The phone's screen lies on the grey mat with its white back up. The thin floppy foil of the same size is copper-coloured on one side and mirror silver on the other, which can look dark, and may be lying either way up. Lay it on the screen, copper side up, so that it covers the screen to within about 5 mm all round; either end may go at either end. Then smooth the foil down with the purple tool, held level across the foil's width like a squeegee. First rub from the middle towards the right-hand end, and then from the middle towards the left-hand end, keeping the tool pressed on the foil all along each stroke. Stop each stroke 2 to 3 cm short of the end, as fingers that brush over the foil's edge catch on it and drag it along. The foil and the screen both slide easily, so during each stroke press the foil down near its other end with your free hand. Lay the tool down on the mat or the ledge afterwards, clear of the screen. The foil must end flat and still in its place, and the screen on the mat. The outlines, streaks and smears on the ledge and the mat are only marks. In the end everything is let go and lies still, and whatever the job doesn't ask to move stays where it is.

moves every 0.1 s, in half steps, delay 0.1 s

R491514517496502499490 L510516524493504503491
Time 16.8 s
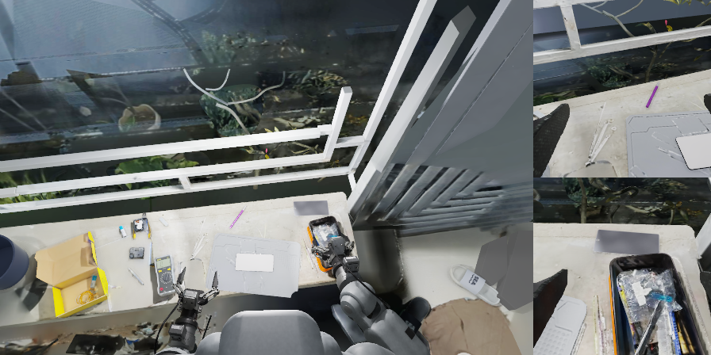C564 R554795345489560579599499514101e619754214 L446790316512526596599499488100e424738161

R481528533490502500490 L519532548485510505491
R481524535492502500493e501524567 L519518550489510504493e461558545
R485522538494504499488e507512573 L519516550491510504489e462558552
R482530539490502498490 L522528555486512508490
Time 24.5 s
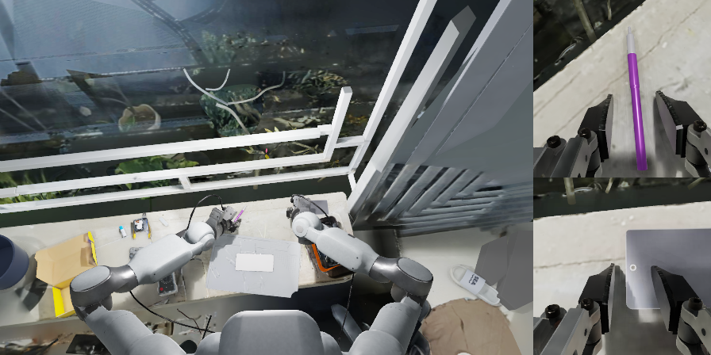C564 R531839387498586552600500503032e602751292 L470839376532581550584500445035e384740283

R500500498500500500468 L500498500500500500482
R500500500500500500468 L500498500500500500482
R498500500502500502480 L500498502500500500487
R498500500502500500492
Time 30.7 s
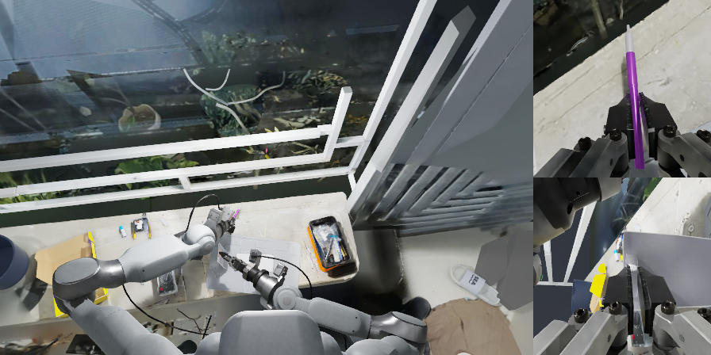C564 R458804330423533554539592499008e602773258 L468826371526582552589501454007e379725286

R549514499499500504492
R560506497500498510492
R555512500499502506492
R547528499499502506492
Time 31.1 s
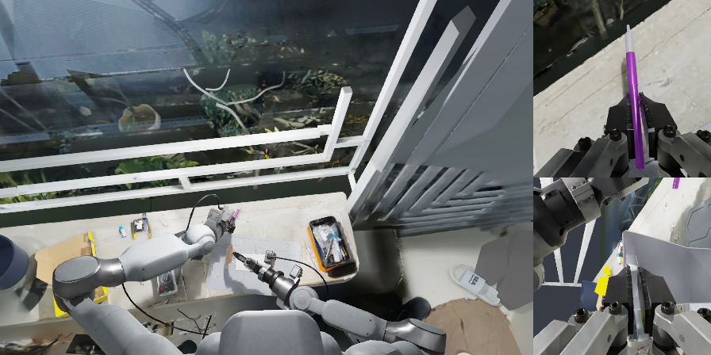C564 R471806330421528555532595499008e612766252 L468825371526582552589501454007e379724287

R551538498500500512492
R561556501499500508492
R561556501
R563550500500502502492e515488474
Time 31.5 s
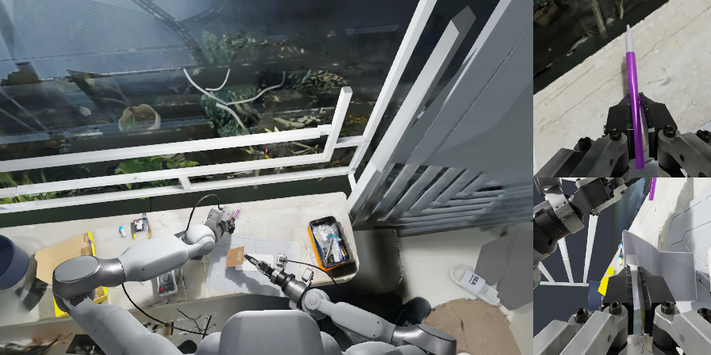C564 R481813330419521555525597499008e616763248 L468826371526582552589501454007e379723287

R565548500e513488472
R559552499
R551544501
R541538500
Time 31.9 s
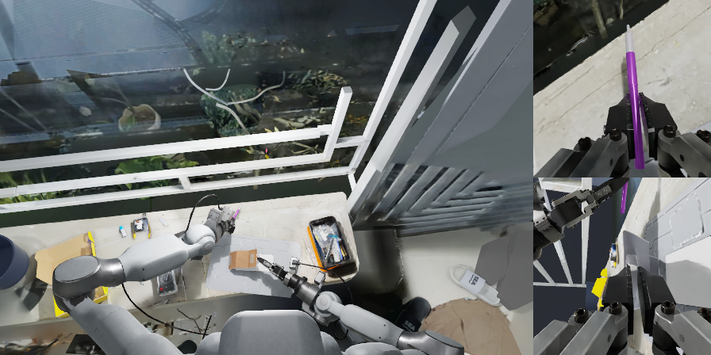C564 R492821329419520555524597500008e618761244 L468826371526582552589501454007e379723287

R535532500
R528526501
R520518502
R516514501 Le501490506
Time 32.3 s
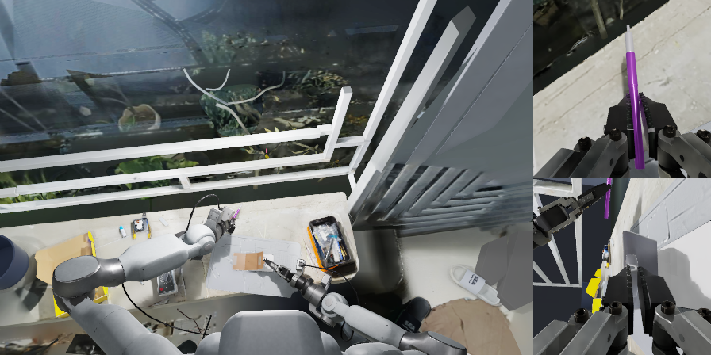C564 R498826329419520555524597499008e619760243 L468826371526582552589501454007e379723287

R514514501 Le501490506
R514516501
R514514501
R514514501
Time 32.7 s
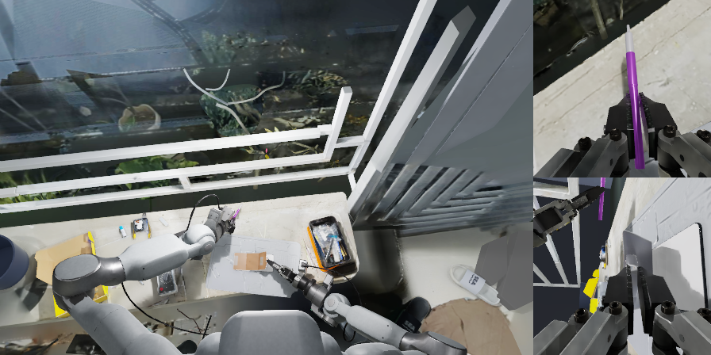C564 R500828329419520555524597499008e619760243 L468826371526582552589501454007e379722288

R514514501
R510510502
R506506501
hold
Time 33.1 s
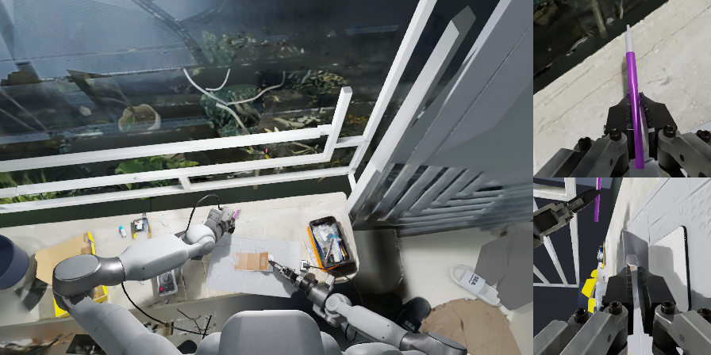C564 R502830329419521555524597499008e619760243 L468826371526582551589501454007e379722288

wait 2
R504502499
R507502495
R505500497
hold
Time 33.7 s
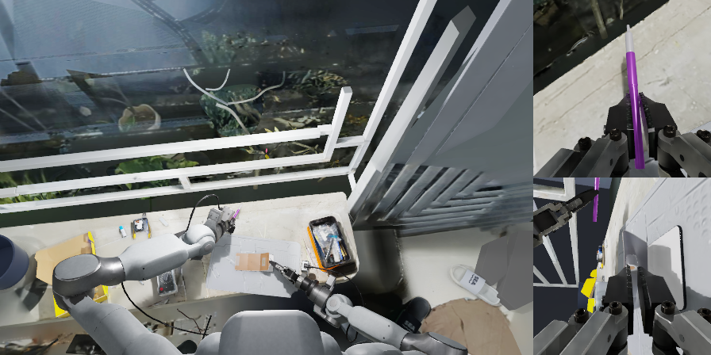C564 R503830329419521555524597499008e620759243 L468826371526582552589501454007e379722288

hold
hold
L513502474500492500494
L526504448500484500494
L534510437496488497494
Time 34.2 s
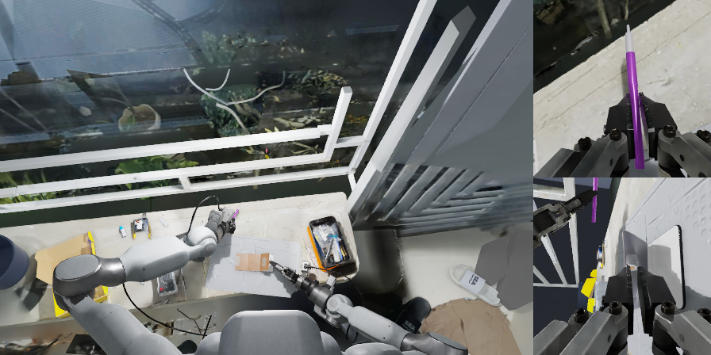C564 R503830328419521555524597499008e620759242 L468825369522581554591502459007e380723288

L534508439498486498494
L530506440500480500494
L536508438498486500494e515544497
L534508439498488500494e515548495
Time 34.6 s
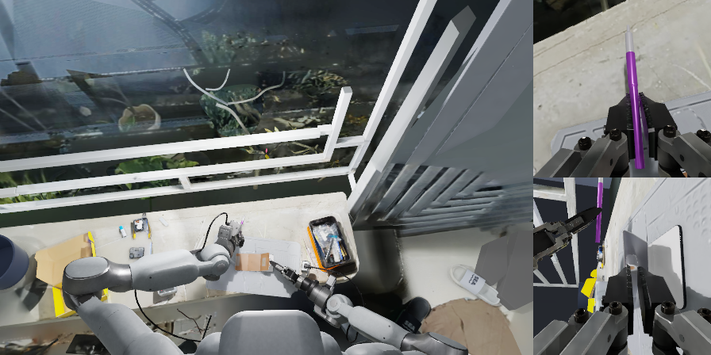C564 R503830329419521555524597499008e620759242 L475827357516582555596501470007e382729289

L532506437498482498494
L532506439498486498494
L532508439498486500494
L530508437500482500494
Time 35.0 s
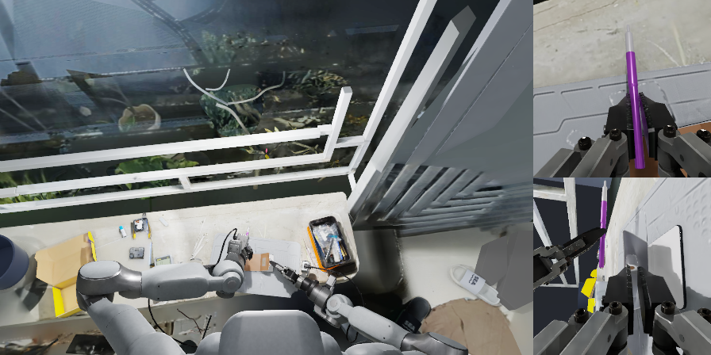C564 R503830329419521555524597499008e620759242 L480828346510582557598501482007e387738289

L533508443498486498494
L527520446498488500494
L524526450500486500494
L521542453498494500494e529550485
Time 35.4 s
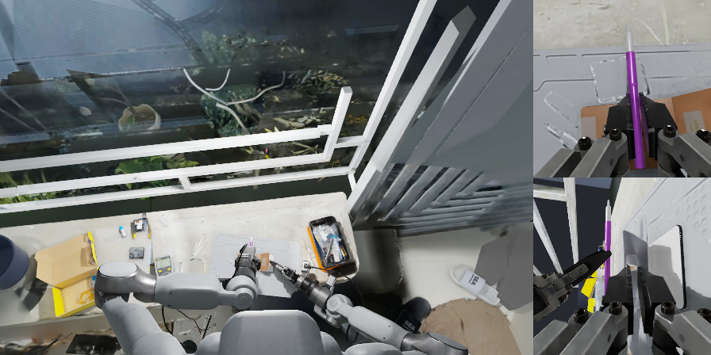C564 R503830329419521555524597499008e620759242 L485829337504581558600500492007e394746291

L510550471e516538481
L499544484
L498530487
R500500500500500500518 L497516493
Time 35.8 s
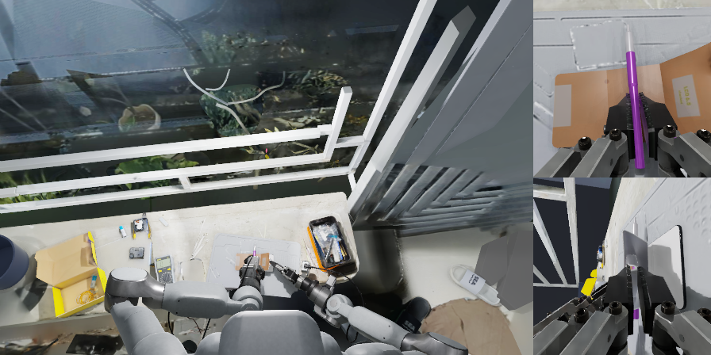C564 R503830329419521555524597499008e620759242 L488837330503581558600500495007e398754288

R500500500500500500518 L498508498
R525500499498498487515 L498504498
R547500497496496477505 L498504498
R536482505497490471489 L498504498
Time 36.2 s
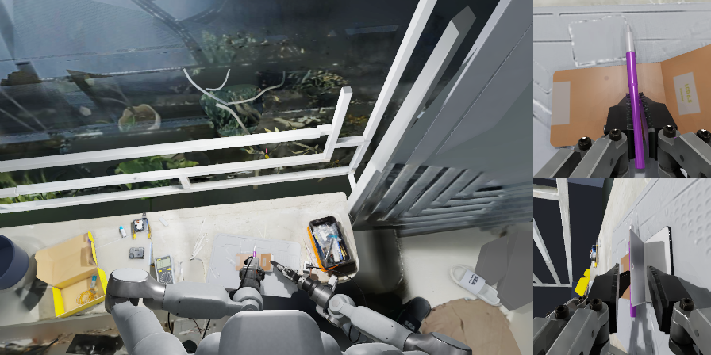C564 R507831328421527554531595497025e622756243 L488838330503581558600500495007e398754288

R510468510495484471488 L498504498
R492462523493482472486 L498504498
R488468530491482474492 L498504498
R480472539490482476500 L498504498
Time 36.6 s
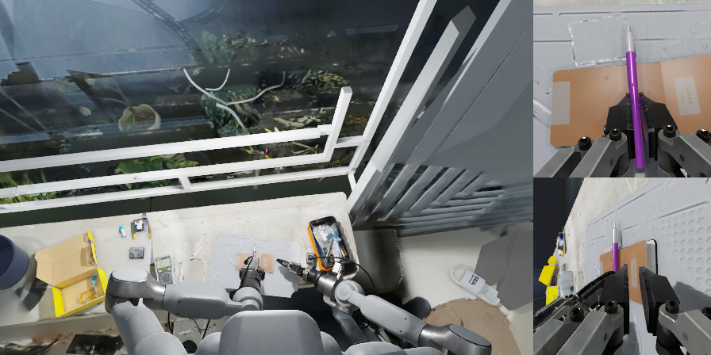C564 R510829330424548543552585495010e628747248 L488838330503581558600500495007e398754288

R477480547489482473500 L498504498
R472480550489482473500 L498504498
R471478554490482476500 L498502498
R474484550488482475500 L498502498
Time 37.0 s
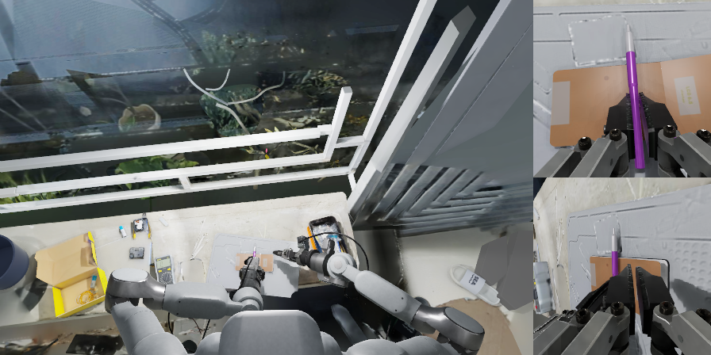C564 R506827337431567527569572495007e624748259 L488838330503581558600500495007e398754288

R474488550489482473500 L498504498
R471490545489482473493 L498504498
R468492539487484473493 L498502498
R454496536489488473500 L498502498
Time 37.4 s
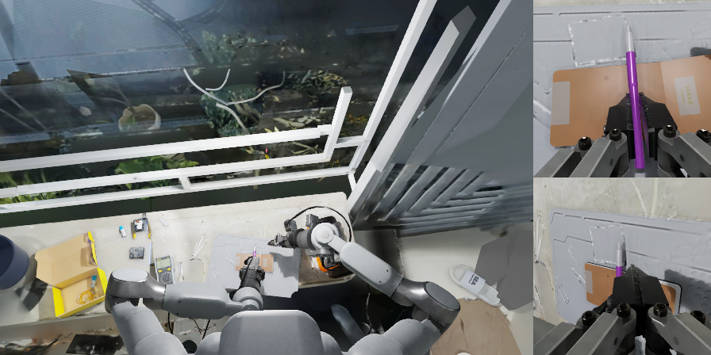C564 R501825345444582510582557498001e614752277 L488838330503581558600500495007e398754288

R438498535493490472500e416482612 L498502498
R449500523496492481500e436472588 L498502498
R452504517496494479500 L498502498
R446514508493496472500 L498502498
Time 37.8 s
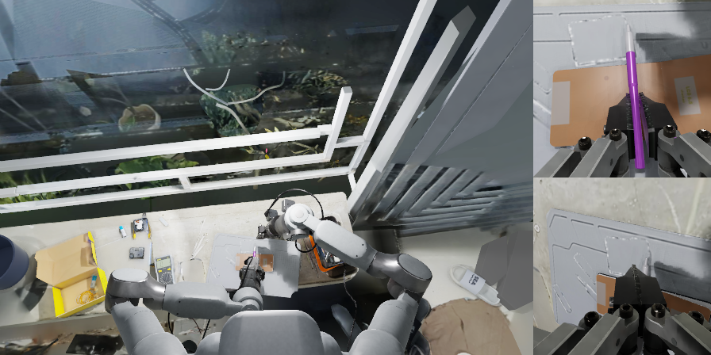C564 R490825349458591502591542501000e598750296 L488838330503581558600500495007e398754288

R435504502496492481500 L498502498
R449514488492494480500 L498502498
R456526473486494475500e413476551 L498502498
R465516479492494486500e446472539 L498502498
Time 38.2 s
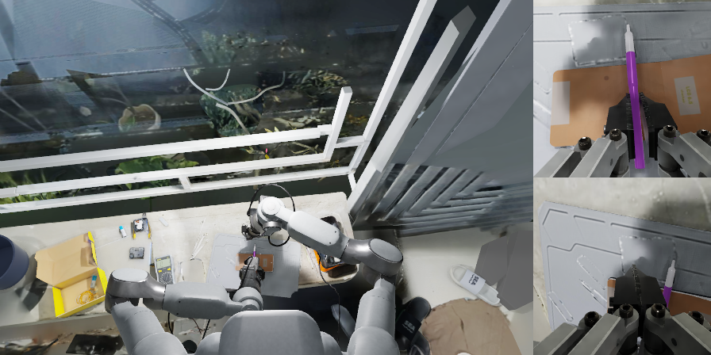C564 R481827348472596496596528502000e583750306 L488838330503581558600500495007e398754288

R492518476494498491500 L498502498
R502528456487500491500 L498502498
R492528446487496493500 L498502498
R494520466493498497500 L498502498
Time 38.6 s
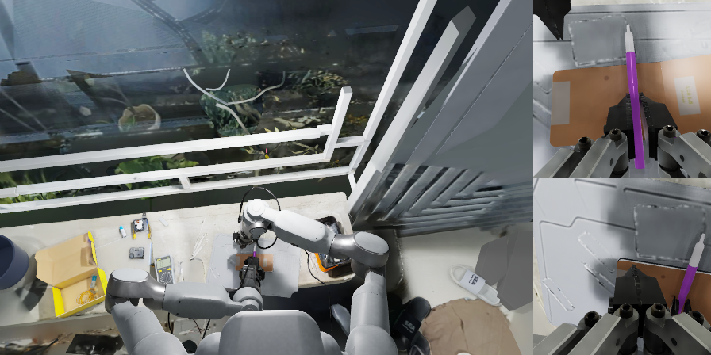C564 R476831339481597486598520504000e574747311 L488838330503581558600500495007e398754288

R497518475494500497500e495494505 L498502498
R499518473493500497500e495492507 L498502498
R499516475494498497500 L498502498
R499514482 L498502498
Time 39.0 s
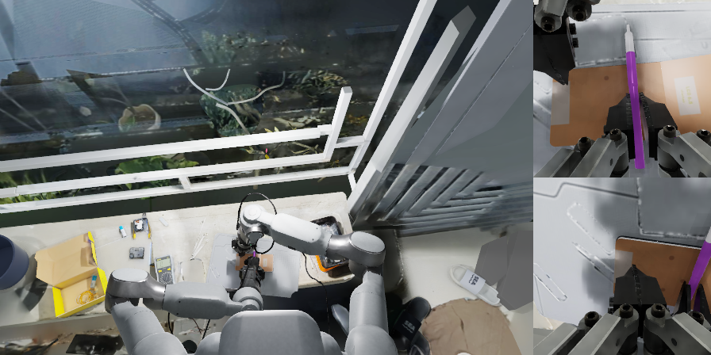C564 R475835333483597481598518504000e572747311 L488838330503581558600500495007e398754288

R499512484496498499500 L498502498
R499512484 L498502498
R497512493 L498504498
R499516496 L499506496
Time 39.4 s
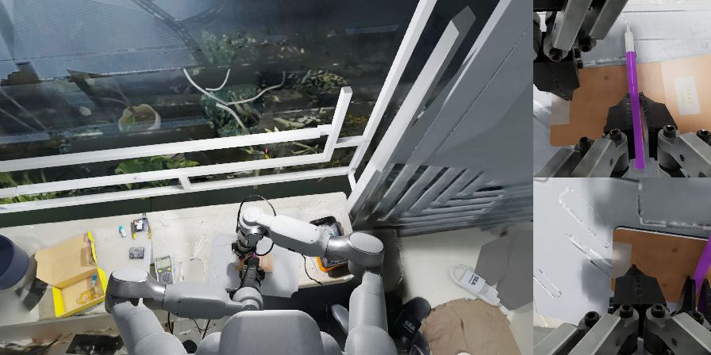C564 R475837330483596479598518504000e572748311 L488838330503581558600500495007e398754288

R498518500 L499506496
R500514500 L499506496e503496507
R498508500 L499506496e503496507
R498506500e495494505 L499506496
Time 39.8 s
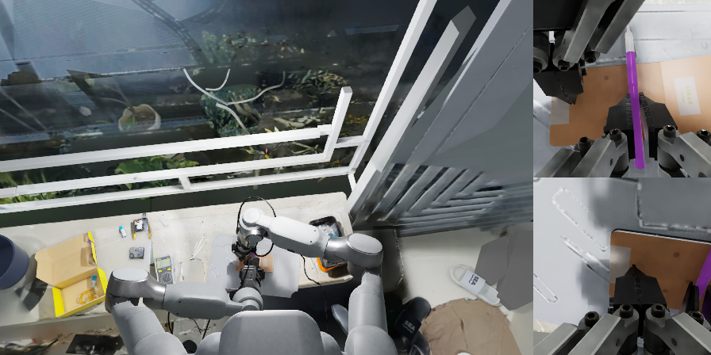C564 R475839330483596479598518504000e571749310 L488838330503581559600500495007e399754288

R498506500 L499506496
R500504500 L499506496
R500504498 L499506496
R500504498 L499506496
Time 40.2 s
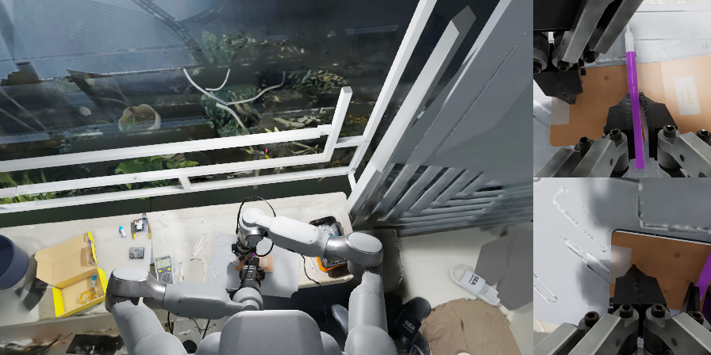C564 R475839330483596479598518504000e571748311 L488838330503581559600500495007e399754289

R498504498 L499506496
R498504500 L499506496
R500504498 L505504495
R500504498 L513502494
R498504498 L529502495
R498504500 L542502494
R500504498 L540504491
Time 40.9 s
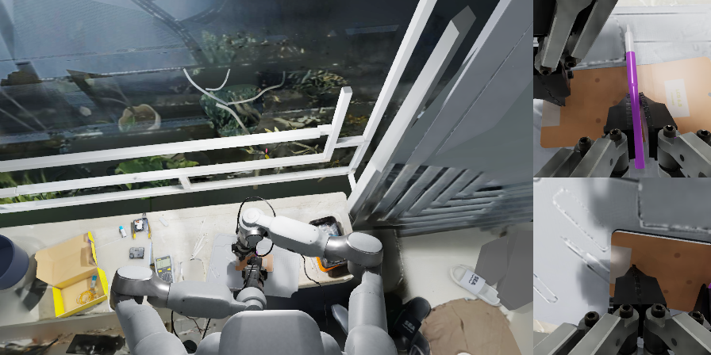C564 R475839330483596479598518504000e571748311 L492838330502581559600500496007e402755290

R500504498 L530504493
R498504498 L525504495
R498504498 L515504495
R500504498 L513504494
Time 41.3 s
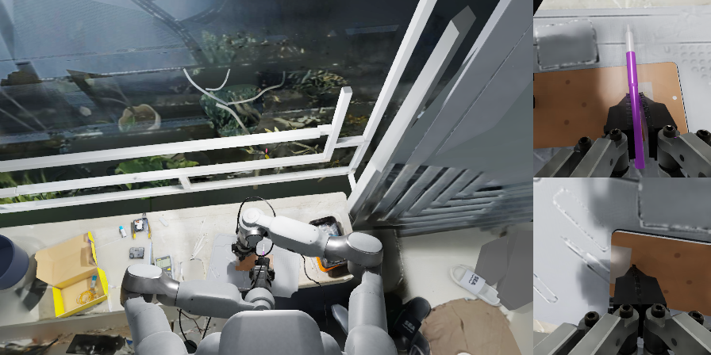C564 R475839330483596479598518504000e571748311 L497838330503581558600500495007e407758292

R500504498 L513502494
R498504498 L518502493
R498504500 L516504493
R500504498 L515504495
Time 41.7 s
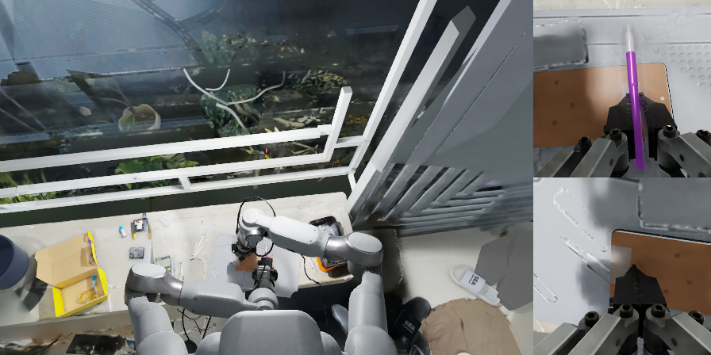C564 R475839330483596479598518504000e571748311 L500838329503581558600500495007e410759292

R500504498 L511504496
R498504498 L505502495
R498504500 L501502494
R500504498 L501502494
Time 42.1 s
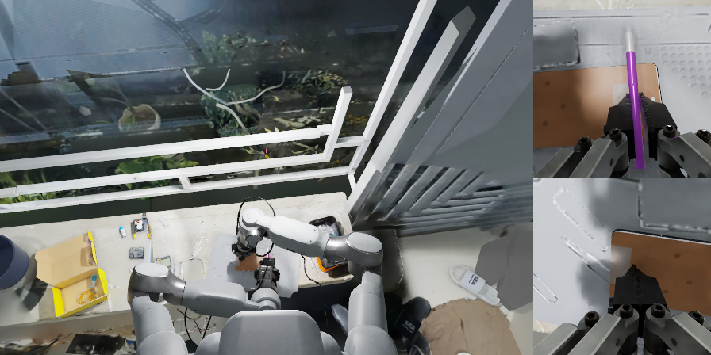C564 R475839330483596479598518504000e571748311 L502838329503581558600500495007e411760293

R500504498 L501502494
R498504498 L501502494
R498504498 L501502496
R500504498 L501502496
R500504498 L501502496
R498504498 L500498498
R498504500 L500492502
R500492500 L493484503
R502480500 L489476504
R505470527506502501500 L482478509
R508466556513504505500 L482486511
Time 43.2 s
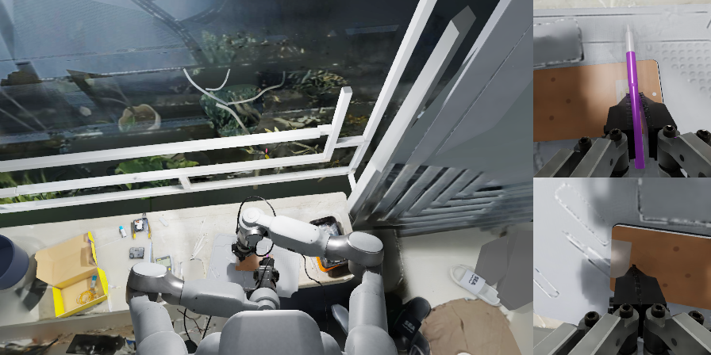C564 R475837331483596479598518504000e572747311 L501836328503582557600500495007e410759293

R509468559515504505500 L482492511
R516472556515502507500 L482494511
R521472561517502509500 L478494510
R523478551515504507500 L480494508
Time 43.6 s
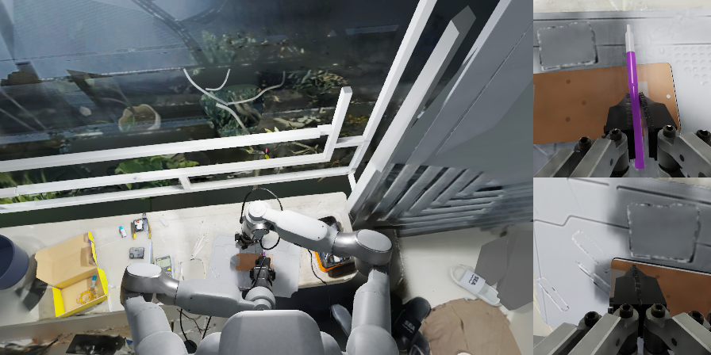C564 R478831342479597489598522504000e578744311 L497836329503582557600500495007e406757292

R537482531510504510500 L482494509
R553484522509504516500 L478494510
R548492517506504511500 L482494511
R544498496504504511500 L484494509
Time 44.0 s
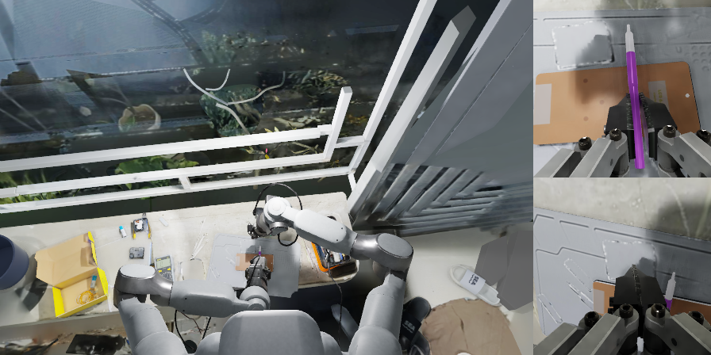C564 R487827350471596498596529502000e590742307 L493836329503582557600500495007e403755291

R551498487505504515500 L486494510
R561504487504506513500 L484496509
R543512467508506512500 L486496510
R536518450512508512500 L484498509
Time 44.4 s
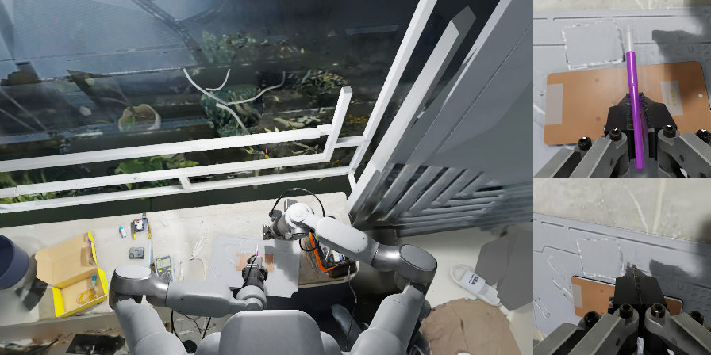C564 R498827349462593504593538499000e604741298 L490836329503582557600500495007e400754290

R521516455504504509500 L488496510
R503518452505504507500 L494498509
R495520452511506506500e525508464 L499500508
R498530435506504503500e523510464 L499502508
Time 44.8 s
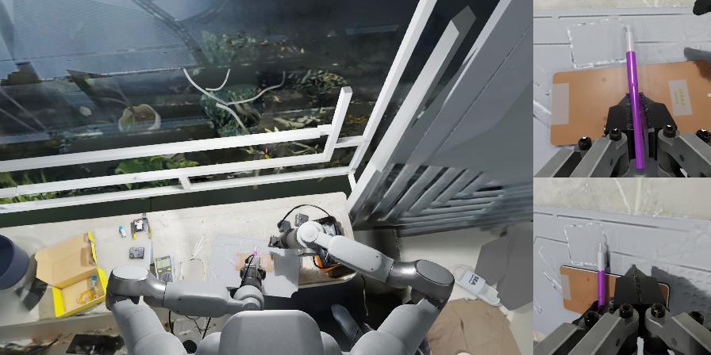C564 R502831342457589512590544497000e613743288 L489837330503582557600500495007e399753289

R494518454504502503500 L499500506
R494516466503502505500 L499500504
R497516473504504503500 L499500504
R499520471502502502500 L499500504
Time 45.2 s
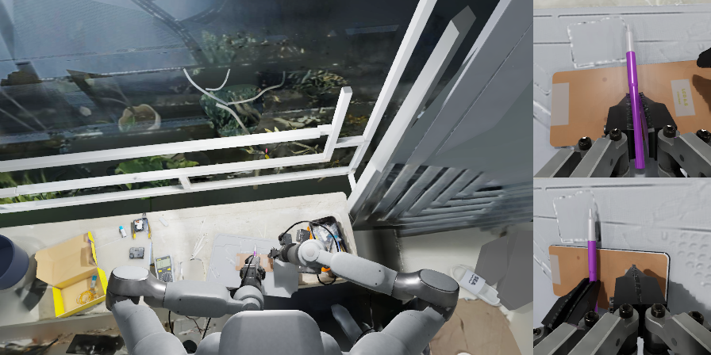C564 R502835334456588517589546496000e616744282 L489837330503582557600500495007e399753289

R496514477502500502500 L499500504e502494509
R499512482502502500500 Le504494509
R497508485 L499498504
R498512489 L500500502
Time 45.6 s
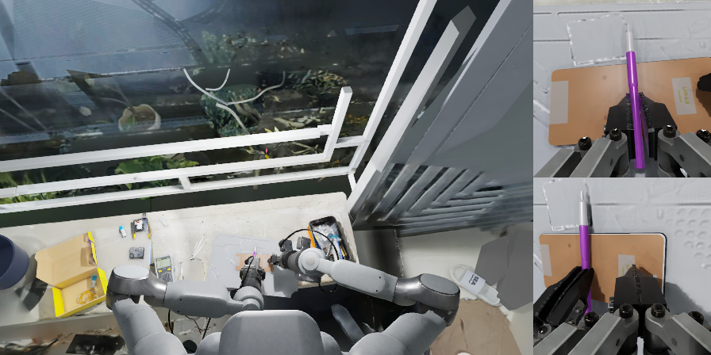C564 R501837330455587519588546496000e617746280 L489838330503582557600500495007e399753290

R498514498 L500502500
R500518500 L500504498
R500512500 L500504498
R500508498
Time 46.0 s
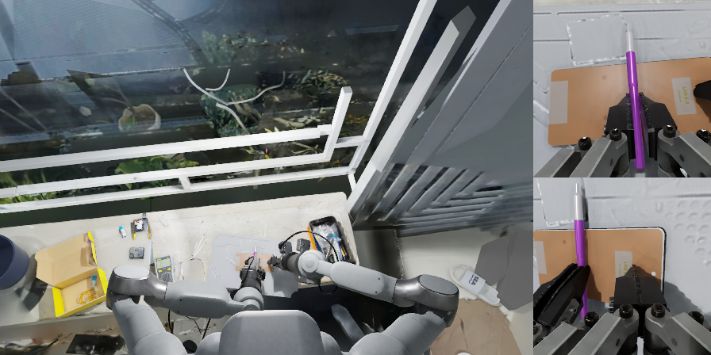C564 R501839329455587519588547496000e617746280 L489838330503581558600500495007e399753290

R500508498
R500508498
R502508498
R502508498
R503508496
R503508496
R502508498
R501508496 L492502499
R503508496 L486502499
R502508498 L472502499
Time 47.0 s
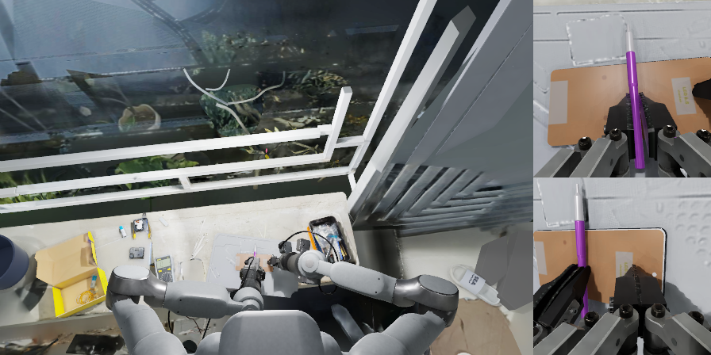C564 R501839329455587519588547496000e616746280 L489838330503581558600499495007e399753289

R503508496 L459502500
R503508496 L455504502
R503508496 L461504503
R503508496 L467504502
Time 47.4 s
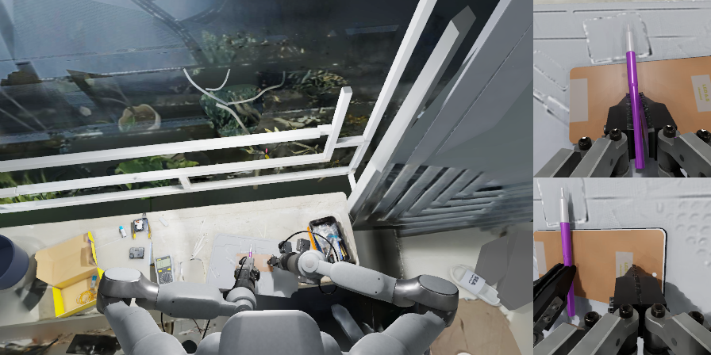C564 R501839329454587519588547496000e616746280 L484838330504581558600499494007e394750287

R503508496 L475504501
R503508496 L478504500
R503508496 L476502499
R503508496 L473502501
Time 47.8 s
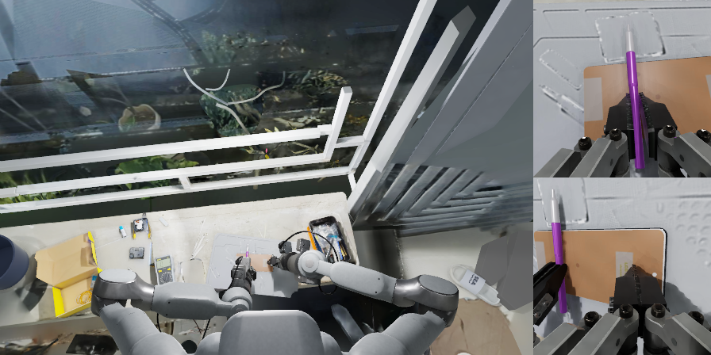C564 R501839329454587519588547496000e616746280 L481838330504581558600499495007e392749286

R503508496 L473504501
R503508496 L475504501
R503508496 L480502500
R503508496 L485502501
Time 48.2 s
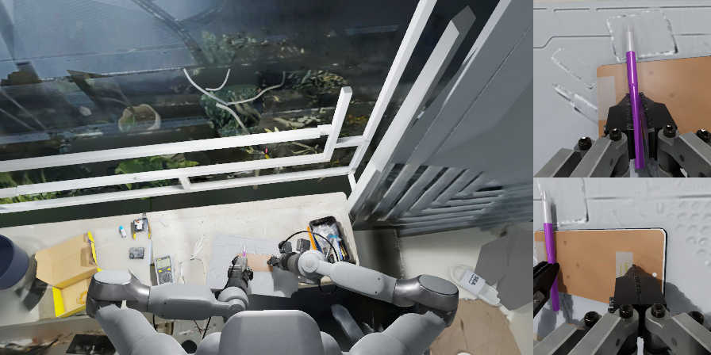C564 R501839329454587519588547496000e616746280 L478838330504581558600499495007e389747285

R503508496 L490502500
R503508496 L490502500
R503508496 L490502500
R503508496 L489502502
R503508496 L492502500
R503508496 L494502501
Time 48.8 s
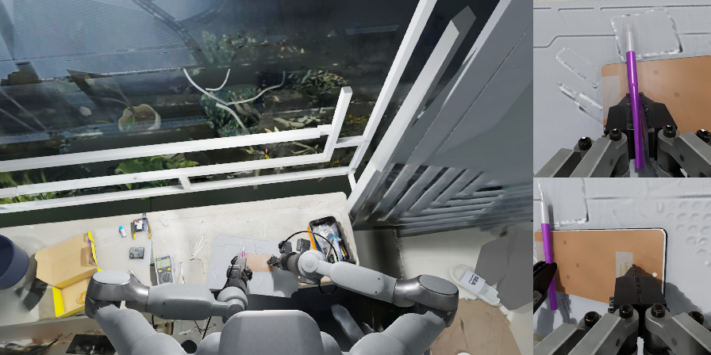C564 R501839329454587519588547496000e616746280 L477838330504581558600499495007e389747285

R503508496 L494502501
R503508496 L496502501
R503508496 L500498502
R503508496 L502492500
R498492500 L500478502
R494476501 L500466502
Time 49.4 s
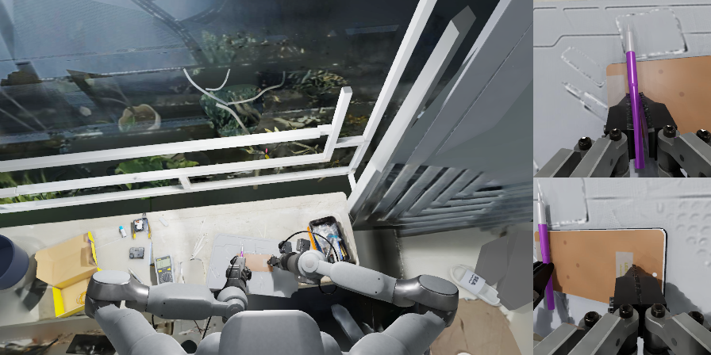C564 R501839329455587519588547496000e617746279 L476838329502582557600501495007e388746285

R504456501 L488468508
R514442501 L478478508
R524442503506502501514 L468488506
R524444503508502500508 L469492504
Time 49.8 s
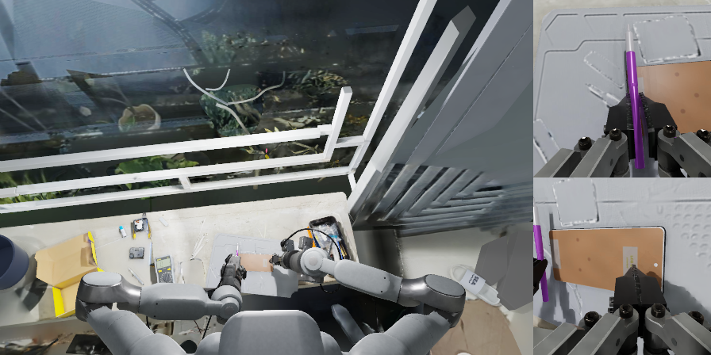C564 R503831329455587519588546495001e619742279 L470834330502582557600501496007e384742282

R528450501509504498518 L466494506
R528448505513504498513 L466494506
R532450504515506497526e527482464 L477500506e479490472
R534452504515506497519e525482464 L485504505e486498477
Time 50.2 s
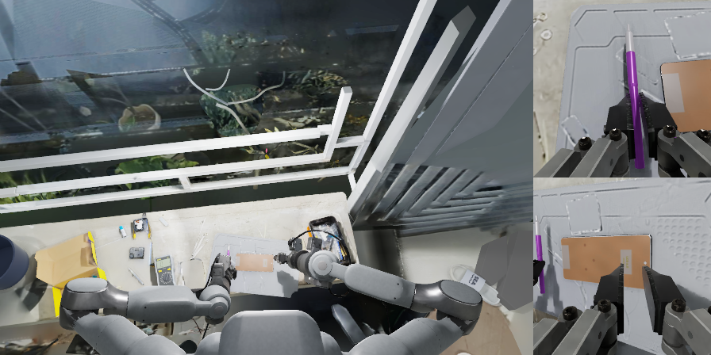C564 R510820330458586527589545496021e625737274 L462834330502582557600501496007e378737277

R529458499513506498528 L497508504
R526464503511506498520 L501508506
R518470499509504498512 L507506505
R510482500506502499500 L509502504
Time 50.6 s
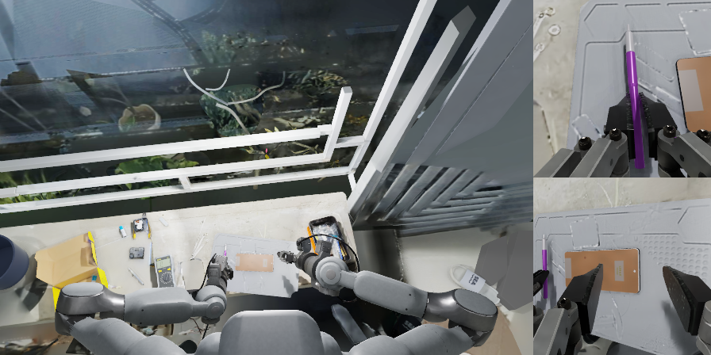C564 R516812331461585537590543495052e629733268 L459837330502582557600501496007e377737275

R508486501506500499517 L511502504
R512486502506502499517 L511502504
R510486500504502499511 L511502504
R508488500 L512502502
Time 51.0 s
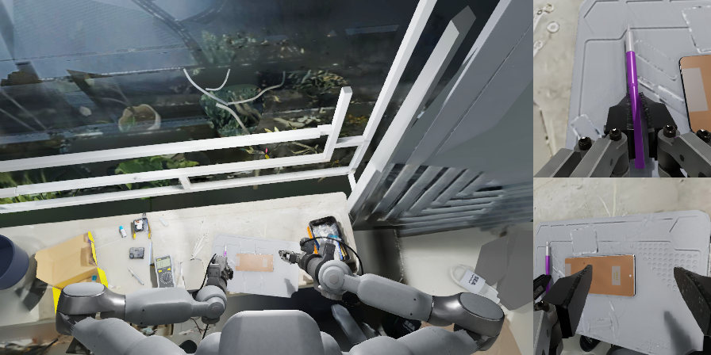C564 R519809331463583540590543496068e631730266 L459838330501582557600501496007e377738275

R507488503504502499500 L512500502
R507488503 L511500504
R508488501504500499500 L511500504
R506492503 L511500504
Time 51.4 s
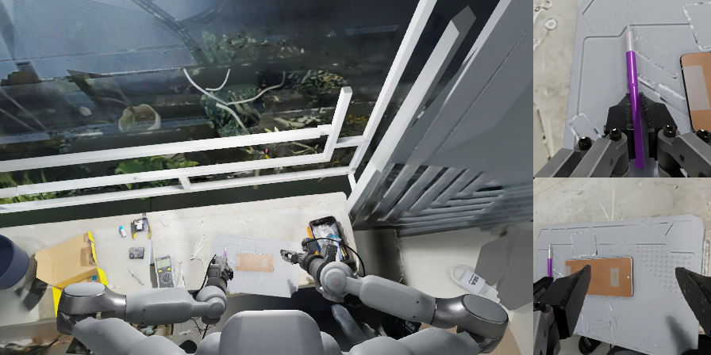C564 R521807331464583543591542495069e632729264 L459839330501582557600501496007e377738275

R500494502 L511498504
R500496502 L511498504
L511498504
L511498504
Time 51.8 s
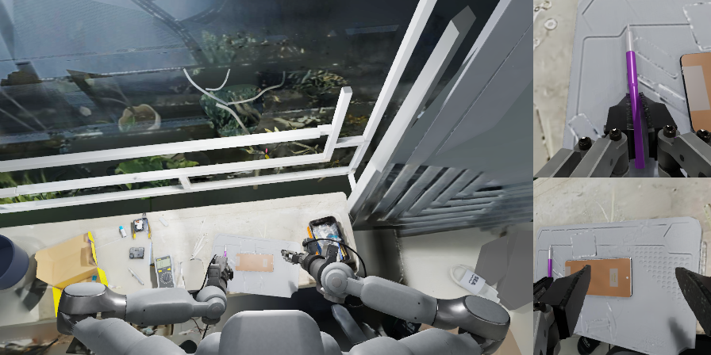C564 R521806331464583543591542496069e632728264 L459839330502582557600501496007e377738275

L511498504
L511498504
L511498504
L511498504
L511494504
L511490504
L511490504500502498514
L512490502500502498514
L509470506502500498518
L509450506502500498511
L494428511503502496516
